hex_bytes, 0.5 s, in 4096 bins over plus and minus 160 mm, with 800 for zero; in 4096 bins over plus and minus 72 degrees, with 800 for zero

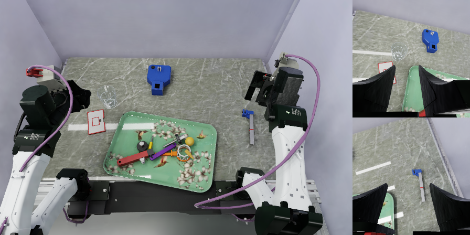R 316 599 475, 19 48 86, 96 7 -25, 86. L -318 592 462, 8 25 96, 96 -28 -1, 46. Camera 878, 1 85 53, 100 -1 0

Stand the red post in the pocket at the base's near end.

5153CE7FEAD780A6510003BD9376D066A5E5A20829
